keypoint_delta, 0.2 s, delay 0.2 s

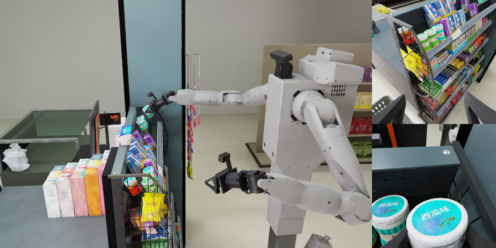R -276 706 2226, -84 52 15, 11 -11 99, 48. L 105 646 1136, -66 34 67, 71 -1 71, 65. Base. Camera 846, 0 34 94, 100 0 0

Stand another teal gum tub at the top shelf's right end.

R476533506495489511498493499 L500500500503500503497501496 B500500500
